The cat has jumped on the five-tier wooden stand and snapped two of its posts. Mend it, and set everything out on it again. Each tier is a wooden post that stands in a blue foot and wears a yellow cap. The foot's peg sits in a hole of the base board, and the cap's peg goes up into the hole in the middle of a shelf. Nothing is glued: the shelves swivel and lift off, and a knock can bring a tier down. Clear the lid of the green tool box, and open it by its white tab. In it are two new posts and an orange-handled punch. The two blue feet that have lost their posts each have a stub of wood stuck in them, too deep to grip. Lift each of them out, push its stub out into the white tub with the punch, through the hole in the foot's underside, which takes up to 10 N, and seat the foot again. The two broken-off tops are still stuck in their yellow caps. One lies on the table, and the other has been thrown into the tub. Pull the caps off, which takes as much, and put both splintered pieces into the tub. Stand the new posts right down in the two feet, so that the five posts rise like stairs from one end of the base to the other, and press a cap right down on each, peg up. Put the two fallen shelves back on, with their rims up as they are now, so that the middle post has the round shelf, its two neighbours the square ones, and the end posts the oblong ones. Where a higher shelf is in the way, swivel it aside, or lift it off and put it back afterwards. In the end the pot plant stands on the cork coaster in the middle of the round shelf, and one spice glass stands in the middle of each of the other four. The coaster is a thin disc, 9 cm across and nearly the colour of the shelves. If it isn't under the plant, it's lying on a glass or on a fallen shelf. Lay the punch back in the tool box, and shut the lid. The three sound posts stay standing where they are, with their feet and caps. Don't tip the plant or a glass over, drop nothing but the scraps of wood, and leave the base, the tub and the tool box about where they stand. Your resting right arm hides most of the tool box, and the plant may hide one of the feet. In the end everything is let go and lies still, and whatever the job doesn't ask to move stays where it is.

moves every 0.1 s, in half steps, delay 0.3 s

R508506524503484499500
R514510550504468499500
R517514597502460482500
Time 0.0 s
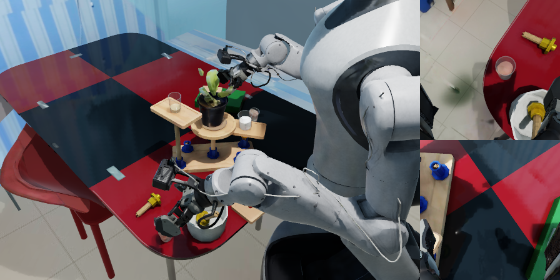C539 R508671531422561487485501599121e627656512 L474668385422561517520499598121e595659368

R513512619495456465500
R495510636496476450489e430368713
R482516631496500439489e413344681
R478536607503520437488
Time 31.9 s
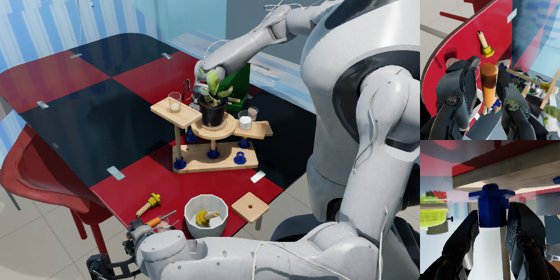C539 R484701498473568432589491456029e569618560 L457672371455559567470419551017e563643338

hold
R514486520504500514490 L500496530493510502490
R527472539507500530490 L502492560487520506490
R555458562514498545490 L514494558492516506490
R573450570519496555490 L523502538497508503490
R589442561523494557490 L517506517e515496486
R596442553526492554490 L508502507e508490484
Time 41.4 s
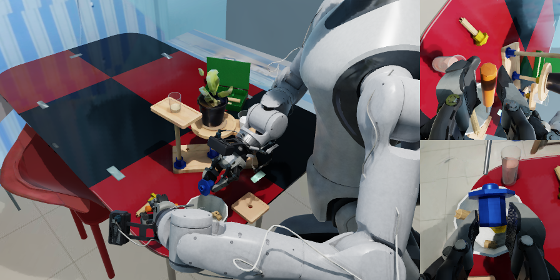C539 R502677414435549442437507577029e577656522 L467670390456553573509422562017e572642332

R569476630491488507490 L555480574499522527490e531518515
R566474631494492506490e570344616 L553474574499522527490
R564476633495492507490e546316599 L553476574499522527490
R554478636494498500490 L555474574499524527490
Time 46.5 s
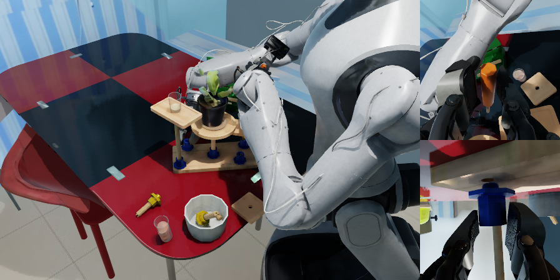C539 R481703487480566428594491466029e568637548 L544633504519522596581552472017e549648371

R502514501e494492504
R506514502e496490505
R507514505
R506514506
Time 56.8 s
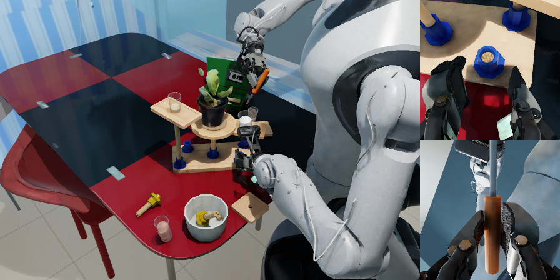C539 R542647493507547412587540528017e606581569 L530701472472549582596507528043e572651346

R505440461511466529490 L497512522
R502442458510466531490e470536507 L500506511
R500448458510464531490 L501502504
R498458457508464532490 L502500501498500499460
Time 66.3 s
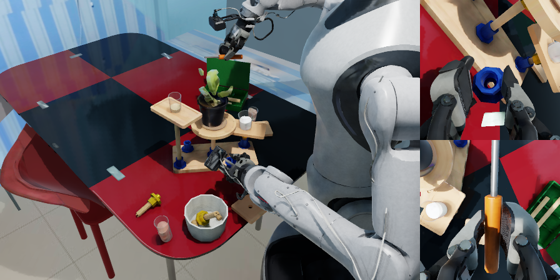C539 R514641532452587488473498596017e619597567 L517690455460539583558441556028e586649338

R525606591512528489490 L524520557475532540490
R526608590512528489490 L524518557475532540490
R522608588514528490490 L523518555475530540490e469512540
R520610588514528490490e452492517 L521516548479526535490e476512538
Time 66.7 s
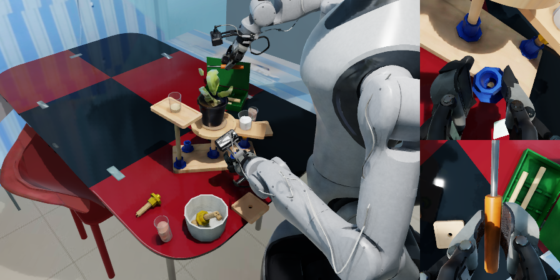C539 R517661553455589506494490599017e623593565 L522695466467544584583471548028e578651344

R516610586514526490490e438498519 L519514543484520528490
R514608581515526488490 L510512527490512518490
R508606575514524490490 L505510517494508511490
R500584553511518493490 L501512504496504505490
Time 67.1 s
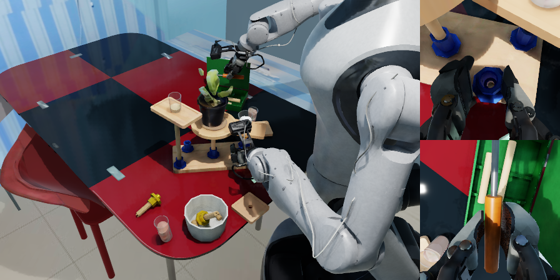C539 R521682572462589524515480597017e617593567 L527698476471549582595501532028e572653350

R499566538508514494490 L499510502
R498534516503506497490 L497506501
R501514504
hold
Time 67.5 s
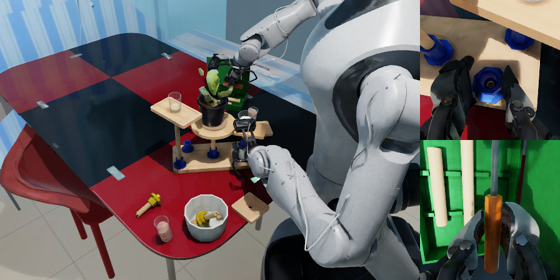C539 R522699586472588538529471591017e605595570 L528701479472551581596509527028e570653353

hold
hold
hold
hold
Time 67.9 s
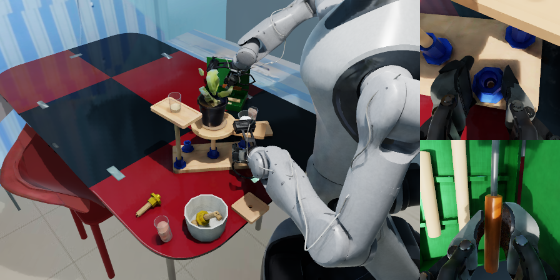C539 R521702587473588539530469590017e601597570 L528701479472551581596509527028e570653353

hold
R495522509 L503500499501498498490
R488542517 L503502497
R487546519 L503504497
R488538517 L501506496
R489528513 L501508496
R492522510 L501510496
R496512505 L501508498
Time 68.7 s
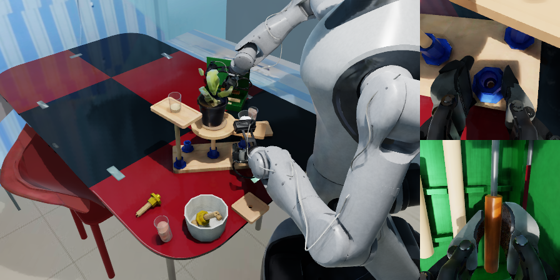C539 R519709590473588539530470590017e596599570 L528701479472550582596508528028e570653353

R499504502 L501508498
R500500500500500500514 L501506498
R500500500500500500507 L501506498
R499500502500500500505 L500508500
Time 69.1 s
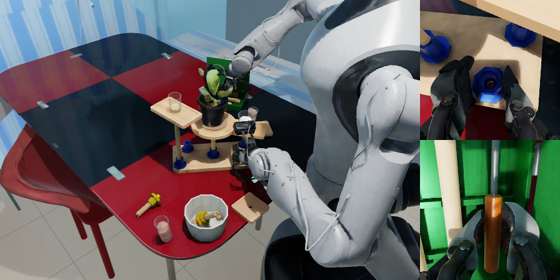C539 R518713592473588539530470590017e592601570 L528703478472551582596508528028e570653353

R502500501 L502512501
R510480491 L503514499
R517460481 L503514497
R515446463488500504500 L501510496
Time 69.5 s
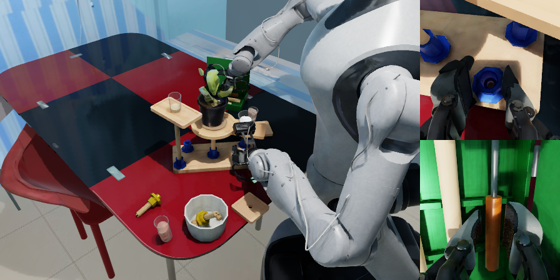C539 R518712592473588539530470590023e593600570 L528703479472550582596508528028e570654353

R515446452476502507500 L501506496
R517464434465504509500 L501504496
R516482417456504510500 L503504497
R513492426463504508500 L503504499
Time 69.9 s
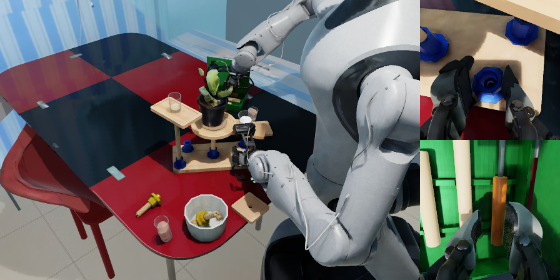C539 R521706586473590533530475592023e599598570 L528705479472550582596508528028e570654354

R511494445472502507500 L501504498
R506496470486500504500 L501504498
R503498492 L501504498
L501504498
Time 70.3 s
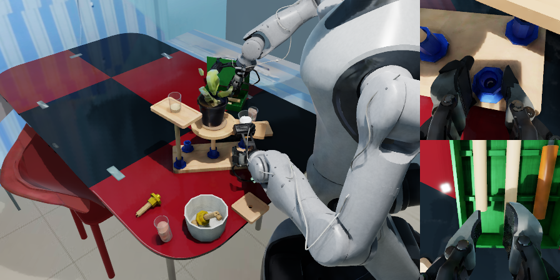C539 R524703571469595509533502594023e608595569 L528705479472550582596508528028e570654354

hold
hold
hold
hold
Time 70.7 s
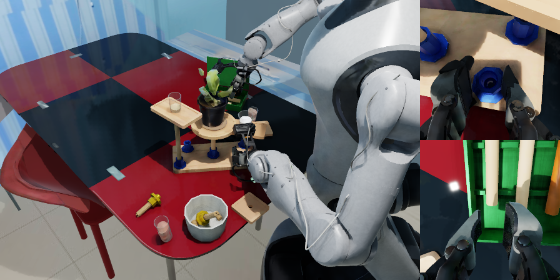C539 R525703569468595506533505594023e609594569 L528705479472550582596508528028e570654354

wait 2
R493520502 L502500501500500500517
R486542504 L502500501500500500517
R486548504 L500500500500500500515
R489542502
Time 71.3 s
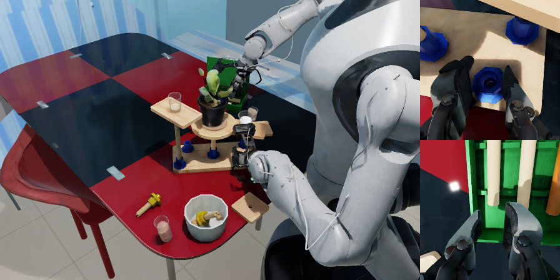C539 R524703569467594506533506594023e608595569 L528705478472550582596508528029e570654354

R490530503 L502488488
R495524502 L507480475
R499514502 L511474463
R506512500 L512468460
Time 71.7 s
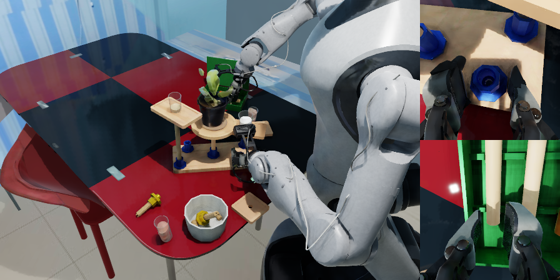C539 R521711569467594506533506594023e602597570 L528706478472551581596508528044e571653353

R500500500500500500500 L500500500
R500500500 L500500500
R502506501 L501494496
R502504501 L500490494
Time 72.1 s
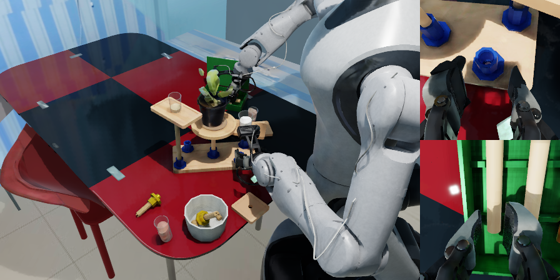C539 R520711569466594506533506594023e600597570 L531702472472551581596508528044e572651347

L497496501
L497496501
L497496501
R509498499 L497494501
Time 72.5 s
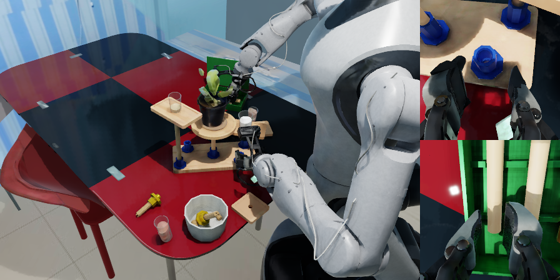C539 R520711569466594506533506594023e600597570 L531703471472551581596508528044e573651347

R516492497 L497496501
R521494495499500496500
R523498495
R513502498
R511506500
R506508500
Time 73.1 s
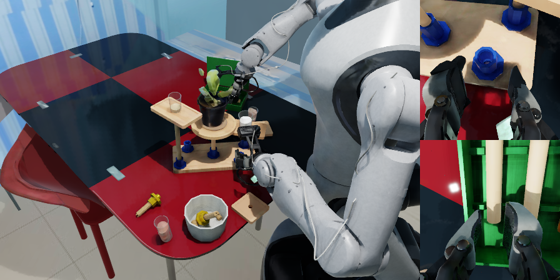C539 R523711568468594505533506594023e602597570 L531702472472551581596508528044e573651347

R504510501
R500510500
R499510502
R500506500
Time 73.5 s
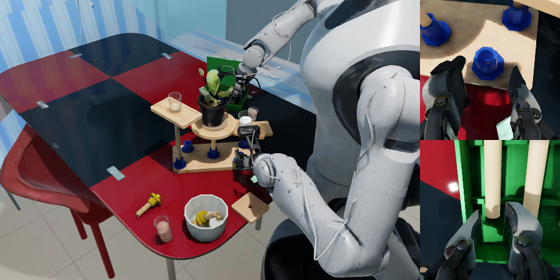C539 R524712568468594506533506594023e603597570 L531702472472551582596508528044e573651347

R501504498
hold
hold
hold
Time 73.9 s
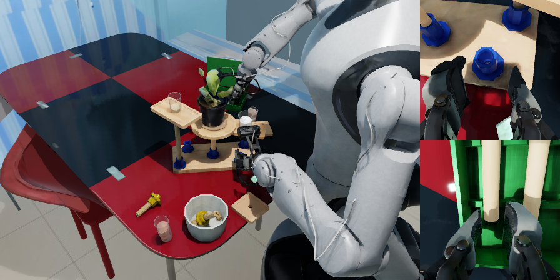C539 R524713569468594506533505594023e602597570 L531702472472551582596508528044e573651347

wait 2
R498500499
R498500499498500499477
R498500499498500499477
R499500502500500500486
R499500502500500500486
R499490502500500500486
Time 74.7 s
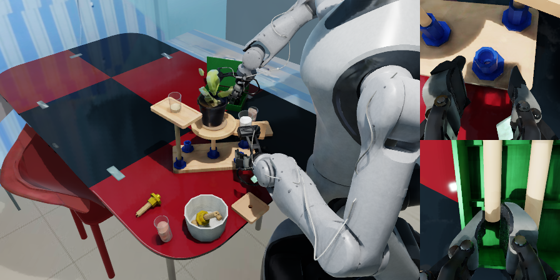C539 R524713568468595505533506594015e602597570 L531702472472551582596508528044e573651347

R499482502
R499468502
R497458503
R495454502
R495456502
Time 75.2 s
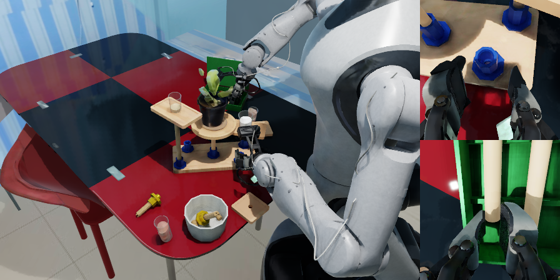C539 R525711568469595505533506594015e603596570 L531702472472551582596508528044e573651347

R497472503
R496488505
R499496504
R497496503
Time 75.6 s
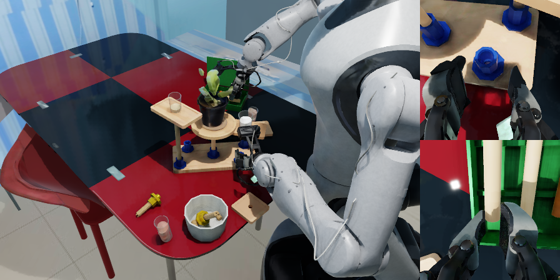C539 R525704568469595504533506594015e607595569 L531702472472551582596508528044e573651347

R497496503
R497496503
hold
hold
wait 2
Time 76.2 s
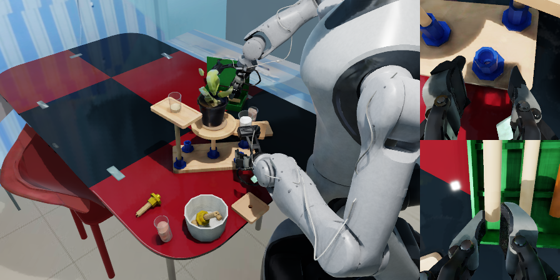C539 R524703568468595505533506594015e609594569 L531702472472551582596508528044e573651346

R503486480502492511490 L504482501504504501500
R504472457502482524490 L510466501510508501500
R515460427501472539490 L514444503520512505500
R522454414502468547490 L516432502523514506500
R528450402502466549490 L518422502525516507500
R529450400502464549490 L518414504527518507500
R529450398502464549490e519468490 L514412507527518507491
